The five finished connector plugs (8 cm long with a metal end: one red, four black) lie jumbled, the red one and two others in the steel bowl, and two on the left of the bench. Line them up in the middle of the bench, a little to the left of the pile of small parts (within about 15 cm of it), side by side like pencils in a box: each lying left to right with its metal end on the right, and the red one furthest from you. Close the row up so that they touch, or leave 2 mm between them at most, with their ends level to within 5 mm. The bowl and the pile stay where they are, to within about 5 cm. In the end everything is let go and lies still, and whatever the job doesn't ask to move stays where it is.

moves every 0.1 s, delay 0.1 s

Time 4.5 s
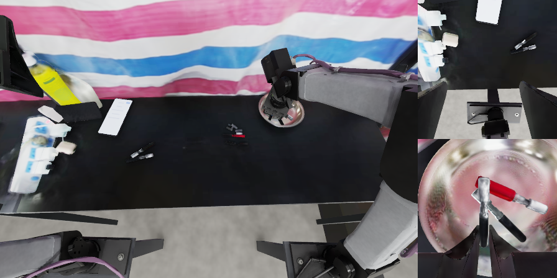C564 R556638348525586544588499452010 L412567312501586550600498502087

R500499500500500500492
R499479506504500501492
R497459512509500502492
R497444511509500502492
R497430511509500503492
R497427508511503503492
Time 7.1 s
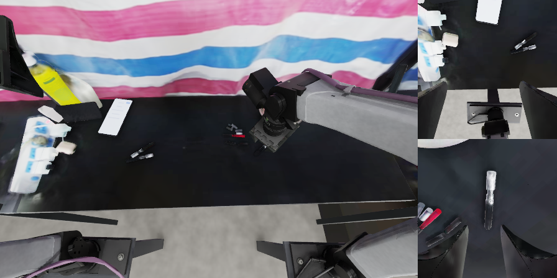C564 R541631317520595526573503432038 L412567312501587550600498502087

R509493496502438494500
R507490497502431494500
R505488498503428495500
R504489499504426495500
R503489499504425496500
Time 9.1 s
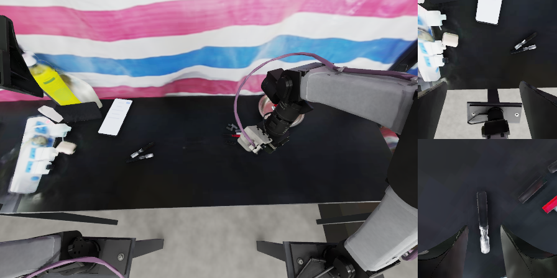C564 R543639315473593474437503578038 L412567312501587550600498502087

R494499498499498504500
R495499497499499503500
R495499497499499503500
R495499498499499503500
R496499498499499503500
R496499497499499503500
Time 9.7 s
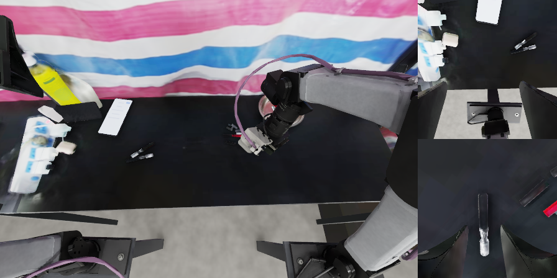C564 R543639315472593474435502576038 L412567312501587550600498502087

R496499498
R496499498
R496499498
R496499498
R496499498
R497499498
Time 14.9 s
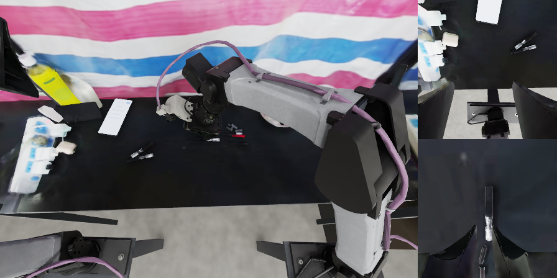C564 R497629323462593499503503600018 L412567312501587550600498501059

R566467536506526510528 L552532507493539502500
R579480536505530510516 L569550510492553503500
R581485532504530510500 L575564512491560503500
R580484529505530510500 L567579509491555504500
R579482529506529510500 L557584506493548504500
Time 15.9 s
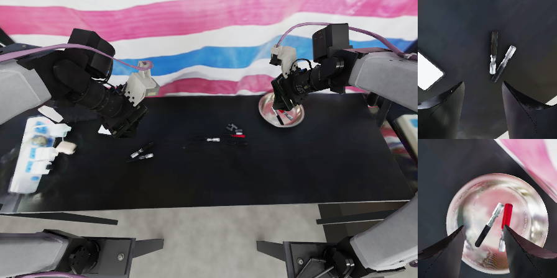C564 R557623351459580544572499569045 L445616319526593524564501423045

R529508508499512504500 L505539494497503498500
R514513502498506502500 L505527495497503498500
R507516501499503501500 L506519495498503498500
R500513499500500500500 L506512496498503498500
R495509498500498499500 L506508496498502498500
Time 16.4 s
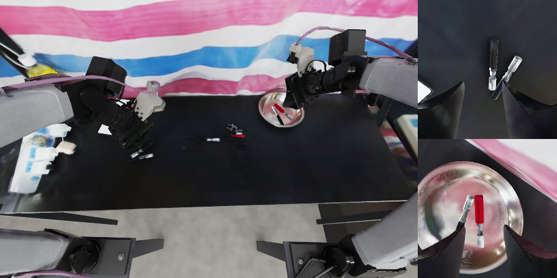C564 R566628354462578549580502560045 L444628318526594522563501422045

R497502499 L506506497498502498500
L506505497499502498500
L506505497499502498500
L506505497498502498500
L506504497498502498500
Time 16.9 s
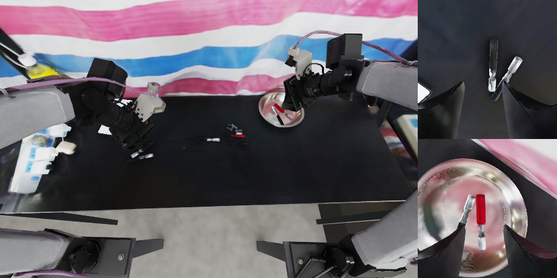C564 R565629354462578549580502560045 L444629318526594522563501422045

L506504497499502498500
L506503498499502498500
L506503497499502498500
L506503498499502498500
L506503497499502498500
L506503498499502498500
L506503498499502498500
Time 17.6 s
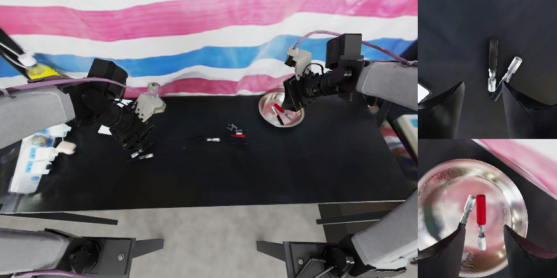C564 R565629354462578549580501560045 L444629318526594522563501422045

L506503497499502498500
L506503497499502498500
R500503500500500500486 L509506497498502497483
R499506500500500500486 L512509497498501496483
R499515500499500500492 L515518496497501496490
R499522499 L516526494496502495500
R499526498 L513528493495501496500
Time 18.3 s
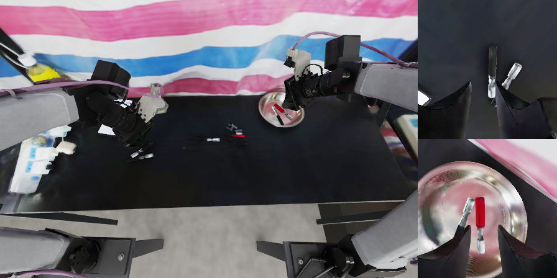C564 R565631355461578550579500561031 L446631319527593523562501422029

R500525497 L510525492496501497500
R500517498 L508517494497502497500
R501510498 L506511494498503497500
R501505499 L503506497499501499500
R501502499 L500502499499500500500
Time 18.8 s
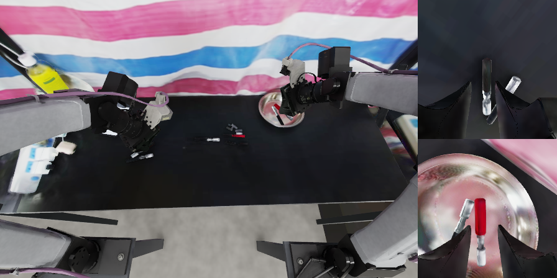C564 R565637354461578549579501561031 L448638318528594521562499421029

R501502499
R501502499
R501502499
R501502499
R501502499
R500502499
R500502500
R501502500
R501502500
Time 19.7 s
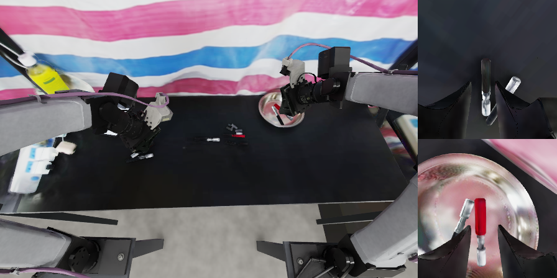C564 R565637354461578549579501561031 L448638318528594520562498421029

hold
hold
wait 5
R500498500501500500469 L500499501
R500497500501500500469 L500500500
R500498500500500500486
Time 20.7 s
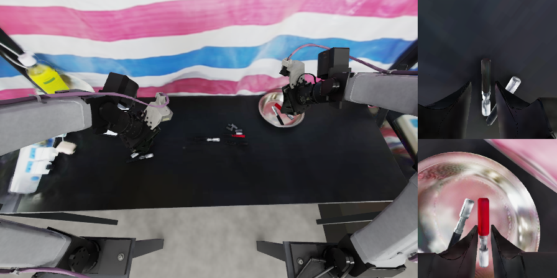C564 R565638354461579548579502561013 L448638318528594520562498421029

R500498500500500500489
R500498499500500500489
R500498498499500500489
R500469505504500500490
R500439512510500500490
R498426512511499500490
R497415516514499500490
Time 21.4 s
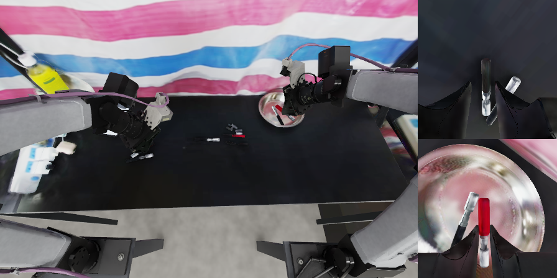C564 R565637352462581545579504561012 L448638318528594520562498421029

R480437503511493500490
R464466489506487500490
R440482478503478500490
R426486473503472501490
R417490474504469502490
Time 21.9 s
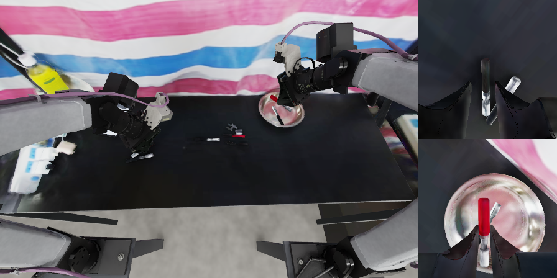C564 R556622351458579545573500568012 L448638318528594520562498421029

R414494477503468503490
R414494476502467503490
R414493476502467503490
R415492477503468504490
R416492477504468505490
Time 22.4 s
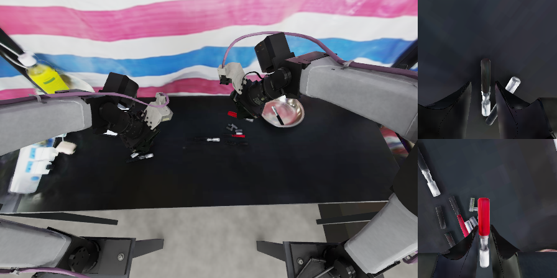C564 R518625337443580519534502594012 L448638318528594520562498421029

R429504483504473506490
R441516488504478506490
R466524491502486504490
R484526491499492502490
R494514494499495502490
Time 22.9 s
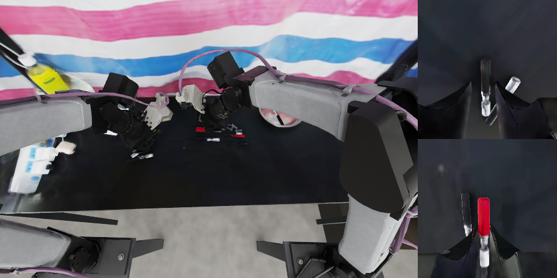C564 R495634330439579503506501600012 L448639318528594520562498421029

R497508493499497502490
R496502495499497503490
R496499495499497503490
R495498496499497503490
R495498496499498503490
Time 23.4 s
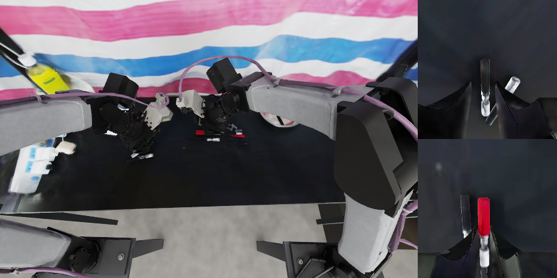C564 R495637329439579502504501600012 L448639318528594520562498421029

R495498496499498503490
R496498496499498503490
R496498496499498503490
R496498496499498503490
R496498496499498503490
R496498496499498502490
R496498495499498502490
R496497496499498503490
R496497496499498503490
R496485499502499503490
R497473502505501503490
R496473501505501503490
R496474500505501503490
R496489497502500502490
R498504495499499500490
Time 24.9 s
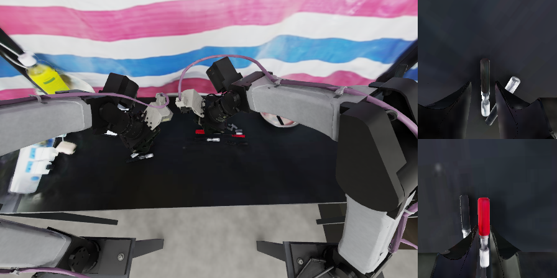C564 R495636329439579503505499600012 L448639318528594520562498421029

R498504496
R498502497
R498502497
R498501497
R498501497
R498501497
R498501497
R498501497
R498501497
R498501497
R498501498
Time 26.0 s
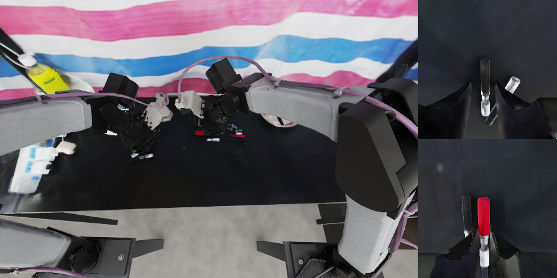C564 R495637328440580503504500600012 L448639318528594520562498421029

hold
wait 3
R500500499500500500514
R500499499500500500509
R497479504504500502506 L500500500500500500472
R494459510508500505500 L500500500500500500472
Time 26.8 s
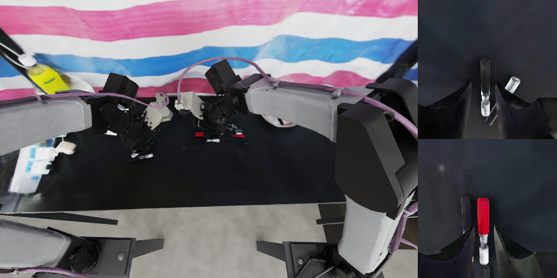C564 R495637328440580503504500600022 L448639318528594520562498421021

R495446509508500505500 L500500500500500500488
R496434508508500505500 L500500500500500500492
R514435515508509503500 L501487506504500499492
R533443520507518500500 L503475513507500498492
R557459526504532499520 L501464512507498500492
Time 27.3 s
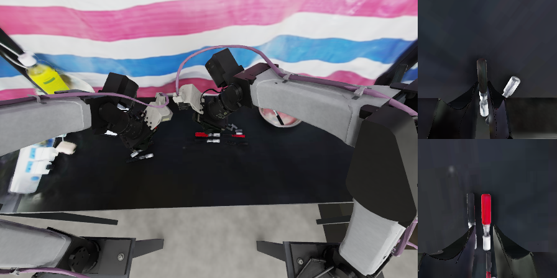C564 R496628328440580504506499600020 L448638318529593521562499421010

R577473532503543498520 L497458510506496502492
R589483531501550498512 L499463514506486501492
R592486528499553497500 L500470517506476500492
R593485526499554498500 L502488515501459500492
R593484527499555499500 L503502512498445500492
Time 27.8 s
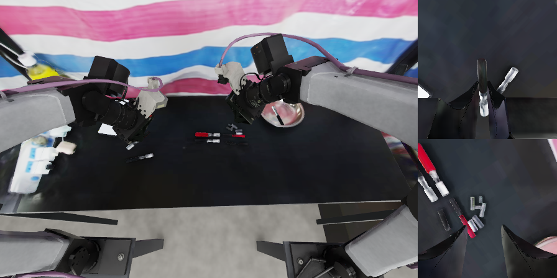C564 R525623338453582533555498583040 L448627320526592529571502429010

R590489528498553498500 L504504512498434499492
R586494530497552498500 L502504512498427499492
R568508520497542498500 L502501515500424500492
R553520513497533498500 L502499517502422500492
R533529508499521498500 L502500518504423501492
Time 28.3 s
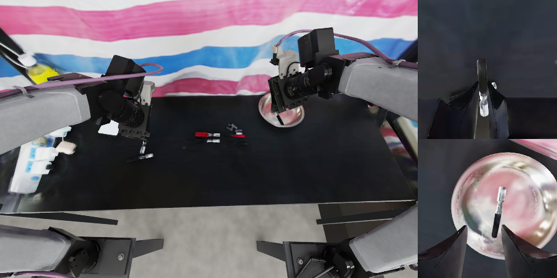C564 R557626348481586548593500536040 L451628320502594535600499497010

R521535501498513498500 L501500519505424501491
R514529498498508498500 L501509519506436502492
R511521498499505498500 L501518520508447502492
R502508500500501500500 L497526511505464504492
R494501499501497501500 L493530503502477505492
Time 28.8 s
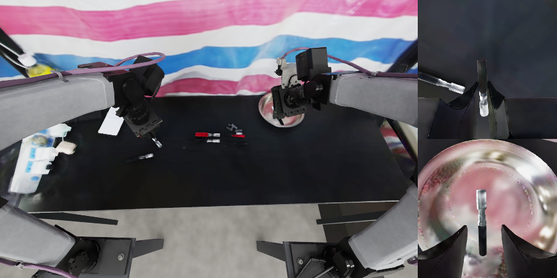C564 R561638348487587548597500526040 L454631323478594526573498568010

R496499500 L496522501501488504492
R498498500 L498517497498493503492
R499497500 L498512497498497503530
R499497500 L498510498498499503530
R499497500 L500493504502500502522
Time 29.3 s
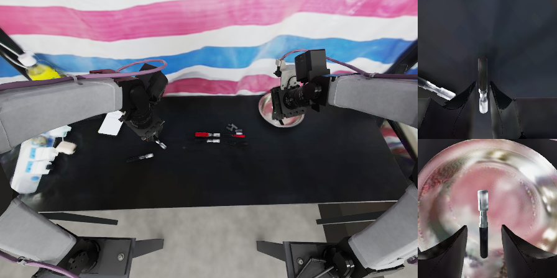C564 R560639348487587548597500526040 L454635324475594524564497577026

R499497500 L503475509506500500500
R500497500 L503468509506503500500
R500497500 L503461510506506500500
R499497500 L498476506505522502500
R499497500 L493493502502536504500
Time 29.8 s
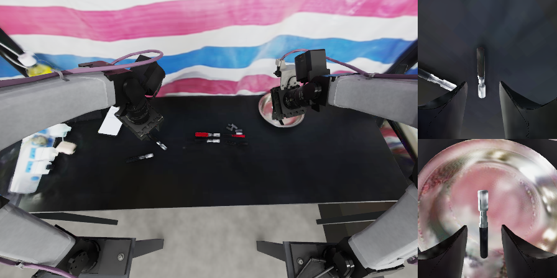C564 R560639348487587548596500526040 L455628325478593529567493574039

R499497501 L492502498501551507500
R500497500 L492505493499562510500
R499497500 L494502494500568510500
R499497500 L496499495501571509500
R499497500 L497499496502573508500
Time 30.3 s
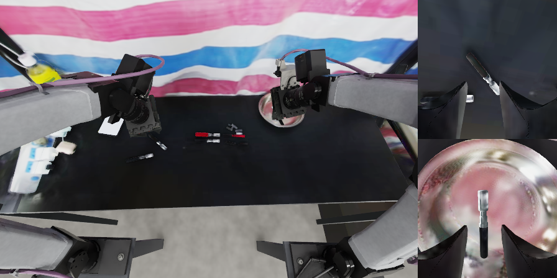C564 R560639348487587548596500526040 L454628325498591541598494518039

R499497500 L499500496503574507500
R499497500 L501504499502575505500
R500497500 L504506503501576504500
R499497500 L505505503501576503500
R500497500 L507504506503576501500
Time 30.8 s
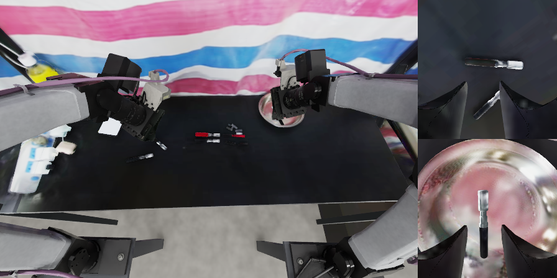C564 R560639348487587548596500526040 L453629323526592528575499434039

R500497500 L508501507504576498500
R500497500 L508500509505576496500
R499497500 L508501511505575495500
R500497500 L508502511506574494500
R500497500 L508507511506567495500
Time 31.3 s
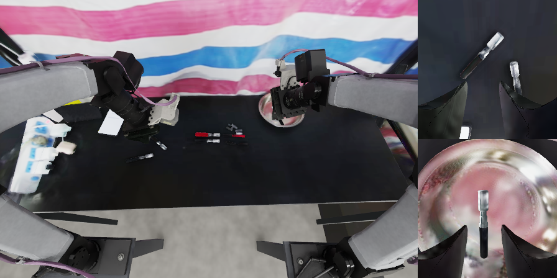C564 R560639348487587548596500527040 L453629322537592492493494400039

R499497501 L507512511506559497500
R499497500 L505523506503542499500
R500497500 L500532500501527500500
R500497500 L499527498499516502500
R500497500 L498521495497509502500
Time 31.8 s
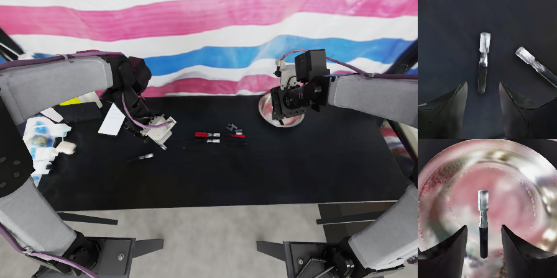C564 R560639348486587548596500527040 L455633324532592476442499419039

R500497500 L501514495497505501500
R500497500 L505511495496502499500
R499497500 L504511495496501499500
R500498500 L504510495496501499500
R500498500 L504510495496501500500
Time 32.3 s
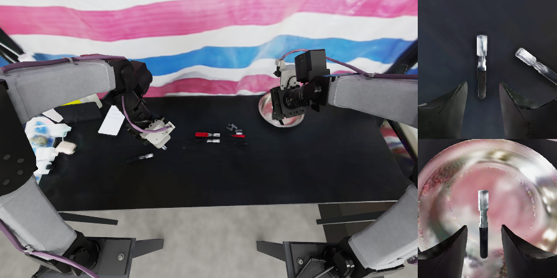C564 R560639348486587548596500527040 L455636324531592475437500423039

R500497500 L503510494496501500500
R500498500 L503510494496501500500
R500497500 L503510495496501500500
R500497500 L503509495496501500500
R500498500 L503509495496501500500
R500498500 L503509495496501500500
R500497500 L503509495496500500500
R500497500 L503509495496500500500
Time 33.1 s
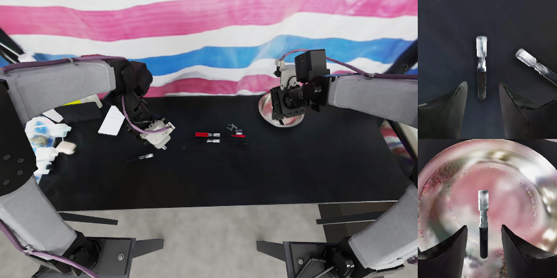C564 R560639348486587548596500527040 L455636323531591474436500423039

R500497500 L503508496496500500500
R500497500 L502507496497500500500
R500497500 L502507497
R500498500 L502507497
R500498500 L502507497
R500498500 L502507496
R500497500 L502507496
R500497500 L502507496497500500500
R500498500 L502506497
R500498500 L502506497
R500498500 L502506497
R500498500 L502506497
R500498500 L502506497
R500498500 L502505498
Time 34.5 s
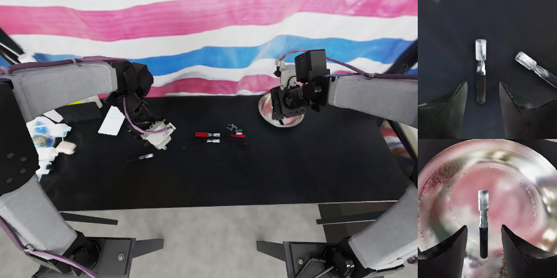C564 R560639348486587548596500527040 L456637323531591473436499423039

R500498500 L501503499
R500498500
R500498501
R500498501
R500499500 L500500500500500500462
R500500500 L500499500500500500462
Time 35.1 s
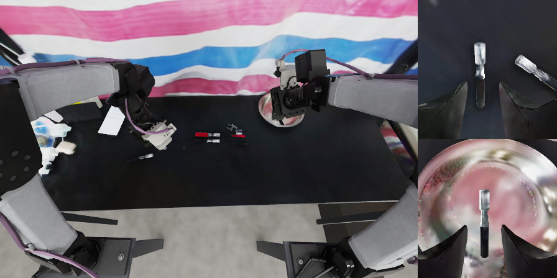C564 R560639348486587548596500528040 L456638322531591471436498423028

L500499500500500500483
L500499501500500500492
L500500501500500500492
L500500501500500500492
L502481507505500499492
L503463513509500497492
L508453512508497497492
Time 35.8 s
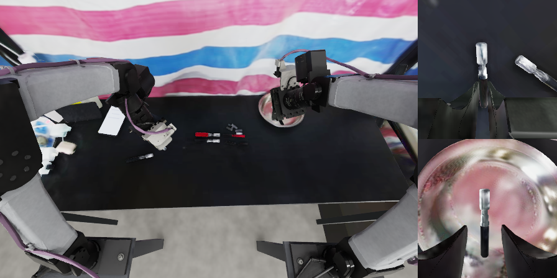C564 R560639348486586548596500528040 L456638322531590471436498423010

L512446511509494497492
L533460503506483498492
L551478494502474498492
L570492495500463499492
L575499495496454501492
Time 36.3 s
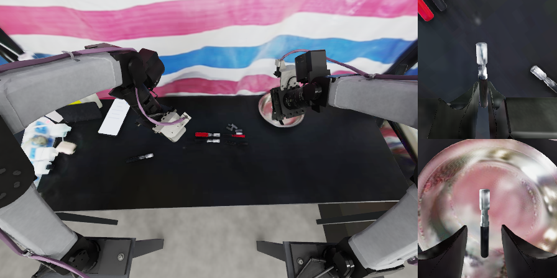C564 R560639348486586548596500528040 L469628325536591482445506416010

L569500493494452501492
L561501494493452501492
L536513495494460504492
L517524495494469505492
L501524499496479505492
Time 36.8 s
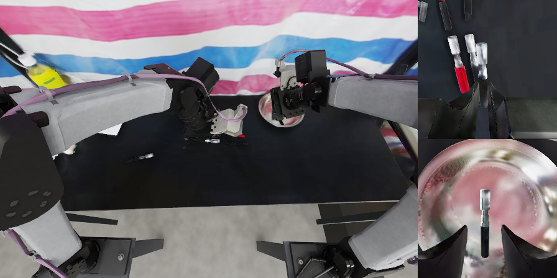C564 R560639348486586548596500528040 L497631320543590496487502401010

L492520500497486505492
L494510500499493503492
L499503500500498500492
hold
hold
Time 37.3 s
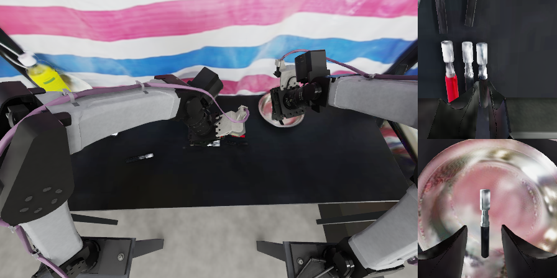C564 R560639348486586548596501528040 L497637319542591498499498400010

hold
hold
hold
hold
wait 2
R500500500500500500460 L500499500500500500514
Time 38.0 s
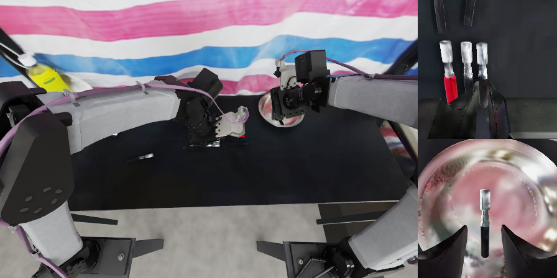C564 R560639348486586548596501528040 L497637319542591498499498400010

R500500500500500500460 L500499500500500500509
R500500500500500500481 L504480505504500497506
R500499500500500500492 L508462510507500494500
R500500500500500500492 L508452509507500494500
R500499500500500500492 L507442508507500494500
